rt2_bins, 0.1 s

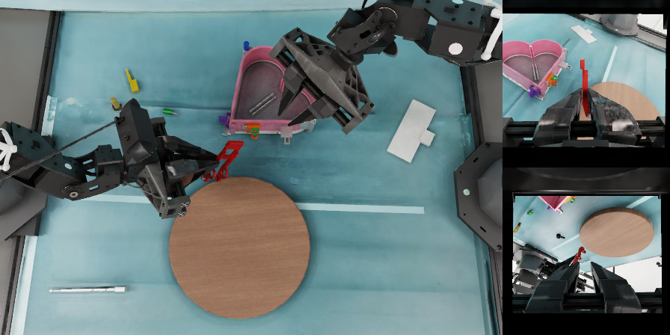R 73 -41 209, -26 43 -87, -69 -71 -15, 17. L 16 75 144, 26 -90 -34, -92 -34 21, 7. Camera -184 37 815, 27 -3 -96, 2 -100 4

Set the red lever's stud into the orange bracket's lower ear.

0 129 128 129 130 132 126 193 129 126 129 126 125 131 255
